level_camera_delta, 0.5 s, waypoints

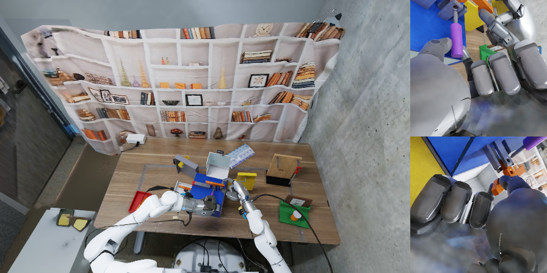R 75 1074 549, -82 45 35, -39 2 -92, 8, tips -48 -148 233, -47 -164 232, -21 -135 138, -1 -137 134, 13 -143 127. L 19 1108 487, 36 44 82, 93 -8 -36, 12, tips -59 155 214, -60 177 215, -33 154 123, -15 157 118, 1 164 112. Camera 1343, -1 77 64, 100 1 0

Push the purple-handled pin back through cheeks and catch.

R501520500500500500492t500500500i500501500 L500500500500500500488t500500500i500500500
